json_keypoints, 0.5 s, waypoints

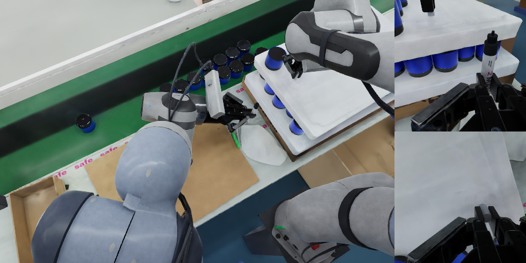R 374 -498 236, 0 1 -100, 35 94 0, 14. L 345 -321 179, -35 -87 -34, -93 37 0, 13. Camera 74 23 970, 35 -19 -92, -48 -88 0
{"right": {"points": [374.8, -498.8, 356.2, 368.4, -513.8, 236.1, 380.3, -482.2, 236.3]}, "left": {"points": [387.1, -216.3, 220.6, 329.6, -314.6, 179.3, 360.5, -327.0, 179.2]}}

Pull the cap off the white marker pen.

{"right": {"points": [368.1, -500.2, 351.0, 366.3, -510.6, 231.0, 372.9, -491.7, 230.9]}, "left": {"points": [386.9, -215.4, 220.9, 334.8, -316.1, 180.2, 353.7, -323.7, 180.1]}}
